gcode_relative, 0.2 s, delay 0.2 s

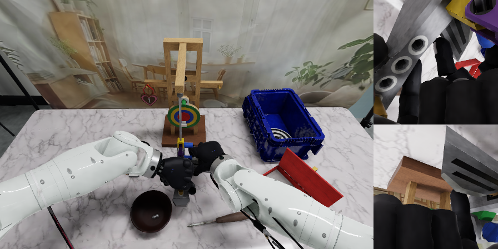R 473 -48 88, 5 51 -86, -100 1 -5, 45, tips -27 -126 202, -12 -180 197, -30 -138 94, -13 -137 83, 2 -129 80. L 405 1 88, 22 1 -98, 1 -100 -1, 27, tips -33 148 186, -22 173 181, -29 139 86, -18 136 76, 1 131 70. Camera 84 -15 708, 68 0 -73, 0 -100 0

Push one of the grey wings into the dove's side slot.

T1 G91 G1 X0.2 Y5.7 Z0.0 A0.0 B0.0 C0.0 S0.0
T1 M100 (thumb) 1.0 -0.4 -0.1
T2 G91 G1 X-0.7 Y-0.3 Z-0.1 A0.0 B0.0 C0.0 S0.0
